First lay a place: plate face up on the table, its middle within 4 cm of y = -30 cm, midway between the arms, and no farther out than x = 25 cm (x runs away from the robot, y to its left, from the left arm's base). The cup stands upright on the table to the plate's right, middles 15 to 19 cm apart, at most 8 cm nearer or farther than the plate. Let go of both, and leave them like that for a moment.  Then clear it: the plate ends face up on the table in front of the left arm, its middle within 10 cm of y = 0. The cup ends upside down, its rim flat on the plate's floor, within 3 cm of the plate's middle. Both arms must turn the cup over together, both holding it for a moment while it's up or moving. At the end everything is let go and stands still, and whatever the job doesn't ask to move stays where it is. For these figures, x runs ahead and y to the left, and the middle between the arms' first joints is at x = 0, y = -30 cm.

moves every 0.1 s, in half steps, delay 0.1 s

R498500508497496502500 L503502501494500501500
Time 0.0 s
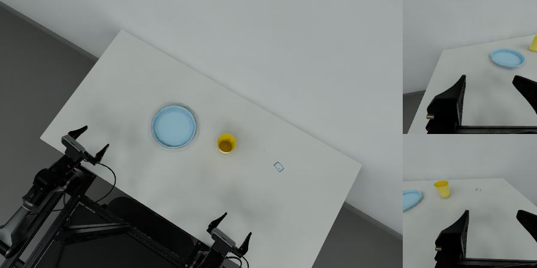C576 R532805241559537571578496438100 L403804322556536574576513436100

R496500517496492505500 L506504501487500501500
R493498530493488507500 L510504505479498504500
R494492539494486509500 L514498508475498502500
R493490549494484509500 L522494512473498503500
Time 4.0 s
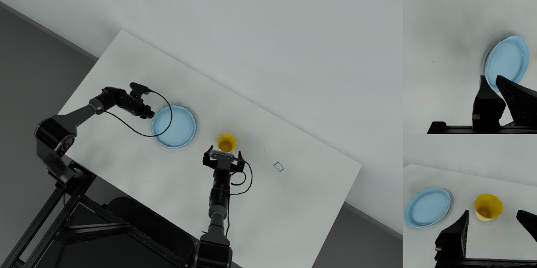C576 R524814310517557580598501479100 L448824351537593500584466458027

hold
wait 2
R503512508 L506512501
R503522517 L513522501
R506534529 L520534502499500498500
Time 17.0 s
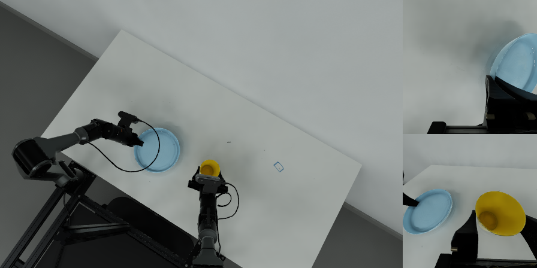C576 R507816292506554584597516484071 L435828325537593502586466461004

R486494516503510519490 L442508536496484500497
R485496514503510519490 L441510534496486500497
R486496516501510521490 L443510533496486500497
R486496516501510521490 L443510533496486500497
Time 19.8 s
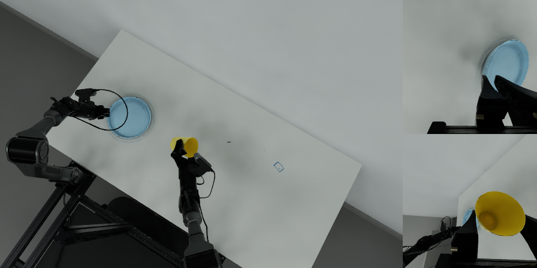C576 R484801312493540591546582467071 L406824350538590521592461502021

R485494521503510519490 L544468461505456485500
R485494521503508519490 L543468466511454484500
R485494521503508519490 L543468471515456479540
R485494521503508519490 L544468472517460475540
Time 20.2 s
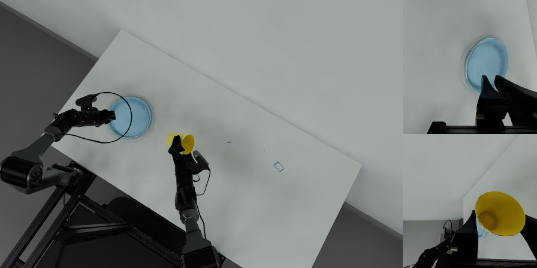C576 R481799315492538592537587467071 L413818345540585534586452519036

R485494521503508519490 L544470472519466469540
R485494521503508519490 L545468474520470464530
R485494521503508519490 L543468475520478461517
R485496521503510519490 L543466475518482458505
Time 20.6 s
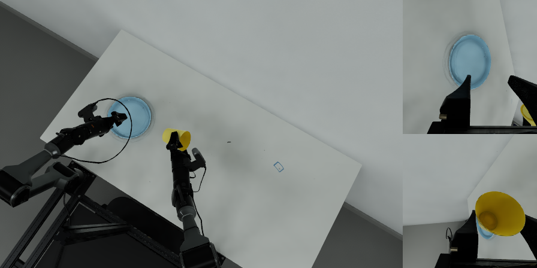C576 R478797318491536593525591467071 L422811340548572550572435524085

R485496521503510519490 L543466475515488455500
R487496520503508519490 L543466475512494452500
R487496520503508519490 L545464474510502449500
R487494520503508519490 L551460468510510449500
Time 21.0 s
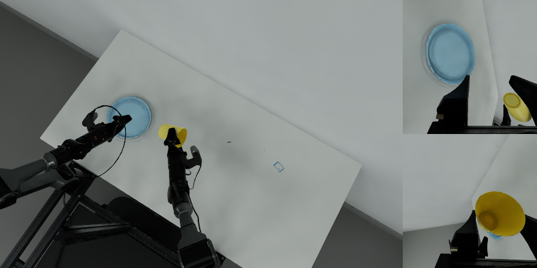C576 R475795321491533594513594468071 L428805337560554559553418522085

R487496520504508518490 L554456459508516448500
R488496519503508517490 L550456459504518450500
R487498517503508517490 L544456461501520452500
R489498516502508515490 L539462461500520458500
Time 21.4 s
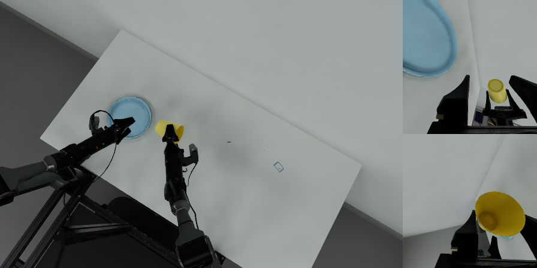C576 R472793324491530595502595470071 L436796331577531555527405515085

R494500513502506511490 L529476468498516471500
R494500513502506511490 L525486480499514479500
R492500514500506512490 L523490488499512487500
R492500514500506512490 L521492492500512488500
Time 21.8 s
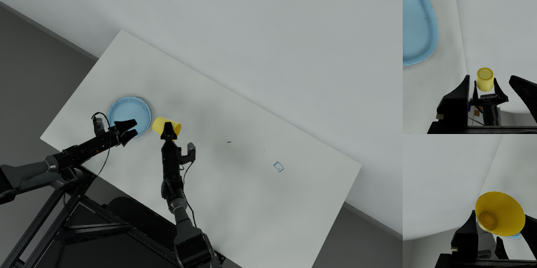C576 R470792326491529595494595471071 L441791328586518548514402513085

R494502513502506511490 L517494497499510491500
R493506511501504509490 L516490499501508490500
R495506510501504509490 L516488499502508492500
R495504510500504507490 L516488499502508492500
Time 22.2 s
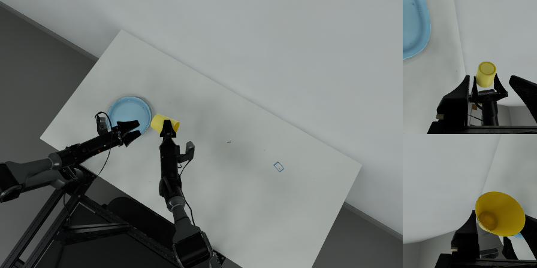C576 R468791327491527596488595472071 L444790327588515544510401512085

R495502510500506507490 L516490499502508492500
R496504509500504504490 L513494499500506493500
R500508507 L507496500
R502510503 L504500502
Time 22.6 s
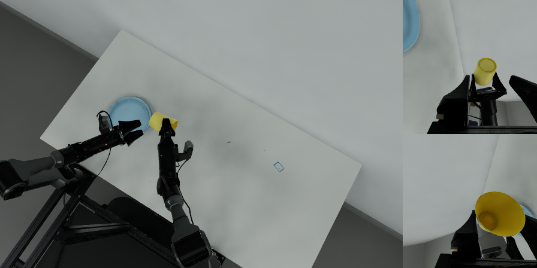C576 R467790328491527596484595472071 L446788327590511542507401511085

R502508503 L502502503
R502508503 L503504501
R502508503 L503504501
R502506503
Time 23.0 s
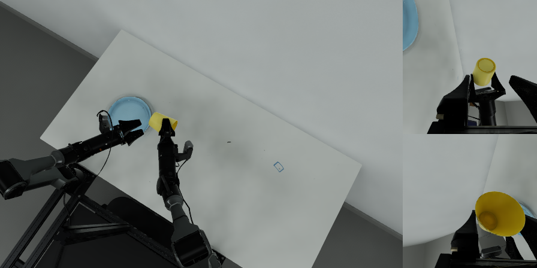C576 R467791329491527596484595472071 L446788327590511541507401512085

hold
hold
hold
hold
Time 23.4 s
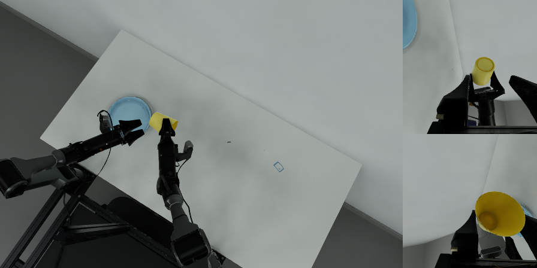C576 R467791329492527596484595472071 L446788327591511541506401512085

L513502506
L526504512
L544502522500496500500
L555498524
L556498526
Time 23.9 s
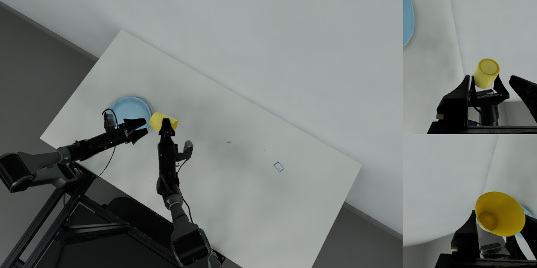C576 R467791329492527596484595472071 L452790330590512542508401512085

L554500525
L543500520
L533498515
L522496509
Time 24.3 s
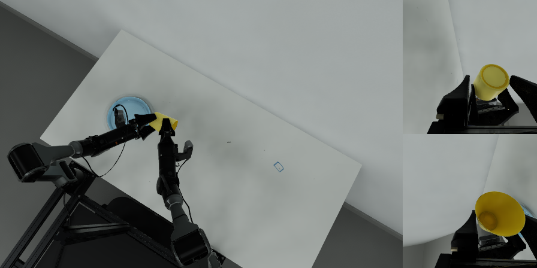C576 R467791329492527596484595472071 L460791334590512542508401512085

L518496505
L511496503501498497463
L506496501499498498463
L502494499501498497477
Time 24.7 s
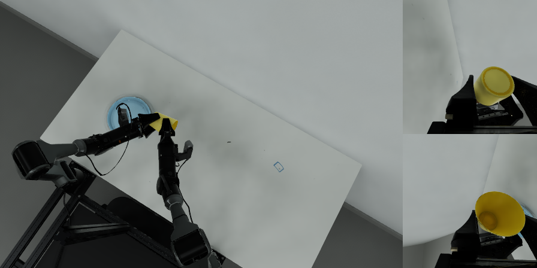C576 R467791329492527596485595472071 L461790335590511543507401512060

L503498498500500500489
L503498498500500500489
L502498499500500500489
R500500500504502507490 L502498499504500507490
R500500500509502514490 L502496499507500512490
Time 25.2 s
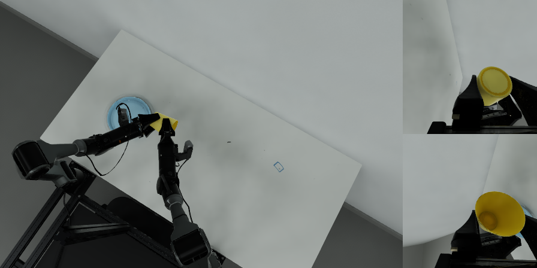C576 R467791329492527596484595472071 L462790335589511543507401512060

R500502500514500522490 L501496497511500521490
R497502499515500528490 L501498497514500526490
R497504499516500530490 L500498496516500530490
R497504499517500532490 L500496496516500530490
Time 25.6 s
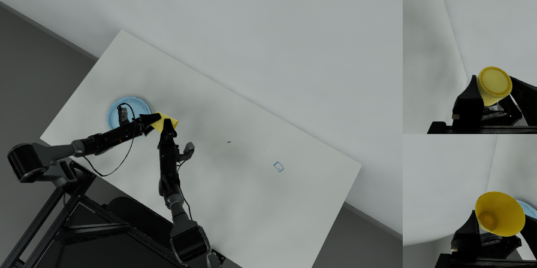C576 R467792329490518598473594480071 L462789335587519545519402504060

R497502499516498525490 L500496496513502525490
R497500499513498520490 L500498496510502520490
R496498498510498515530 L500498496506502513490
R498498497506498510530 L500498493506502510490
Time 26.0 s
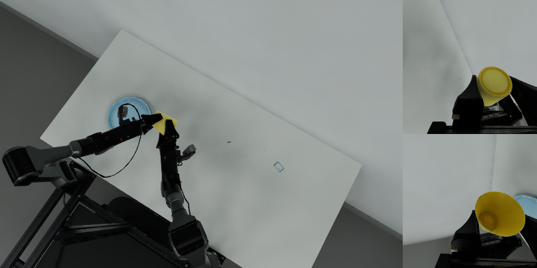C576 R467791330489510599461591487080 L462789335585526546531405497060

R499500491503500505519 L493496497503500505490
R500510486 L489488505
R502514470 L477482512
R504510457 L465480520
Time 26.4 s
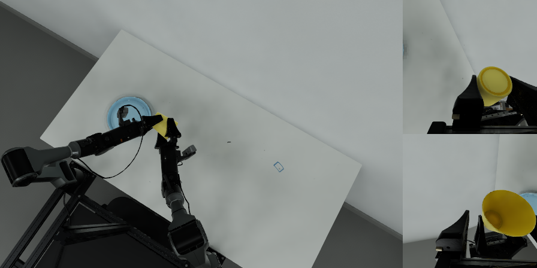C576 R467791328489507599460591489099 L461789335585527546533406496060

R505500447 L461492520505502508490
R505492445 L458508517511504517490
R506490446 L455526514519504526490
R507492451 L454536513522504531490
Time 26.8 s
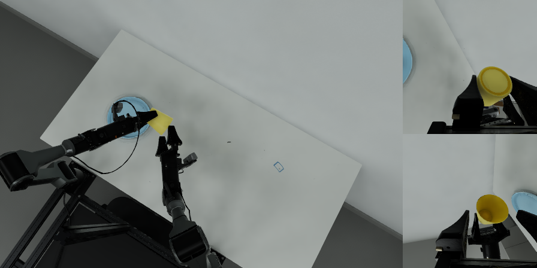C576 R468790321489508599459591488099 L456788338584530546538408490060

R506492454 L452542514527504535490
R506494456 L450544515529504539490
R506494461 L450546515533506541490
R505494464 L450546517533506541490
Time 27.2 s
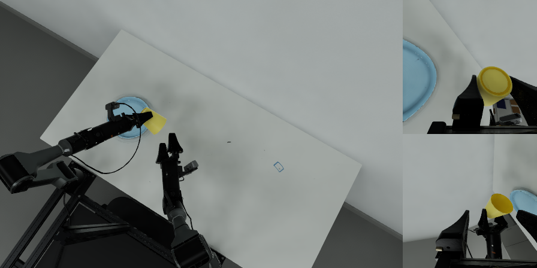C576 R469788314489507599459591489099 L449795341578539549556421473060

R505494466 L450546517534506543490
R504494469 L448548519532506544490
R504496472 L447548517532506544490
R503496475 L446548520528504541490
